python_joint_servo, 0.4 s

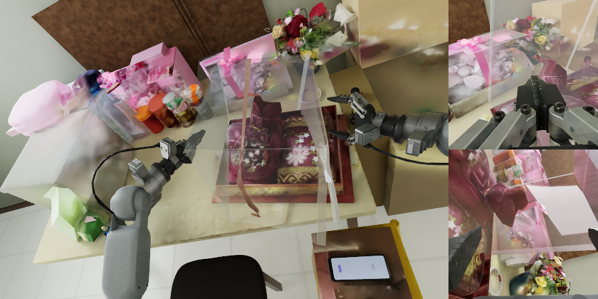R joints -28 52 8 86 -12 25 -35, 659 -86 236, 62 78 -8, 33 -17 93, 100. L joints 24 -36 -10 -83 -50 25 36, 691 279 280, 77 -60 -23, -62 -79 -3, 0. Camera 147 -38 862, 59 32 -75, -2 -92 -40
right.servo_j([-0.496, 0.914, 0.141, 1.501, -0.216, 0.442, -0.618])
right.gripper.move(0.100)
left.servo_j([0.425, -0.634, -0.174, -1.456, -0.864, 0.428, 0.621])
left.gripper.move(0.000)

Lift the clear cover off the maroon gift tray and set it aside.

right.servo_j([-0.488, 0.932, 0.130, 1.508, -0.233, 0.417, -0.618])
left.servo_j([0.432, -0.642, -0.171, -1.484, -0.868, 0.435, 0.589])
